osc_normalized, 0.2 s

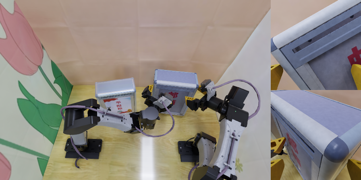R 209 -254 247, 68 63 -36, 67 -74 -3, 82. L 224 -97 230, 94 -33 0, -30 -84 -45, 94. Camera -163 1 873, 53 3 -85, 3 -100 -2

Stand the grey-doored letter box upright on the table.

[-0.022, -0.007, -0.023, -0.003, 0.015, -0.024, -0.73, -0.036, 0.001, -0.009, 0.000, 0.000, 0.000, -1.00]
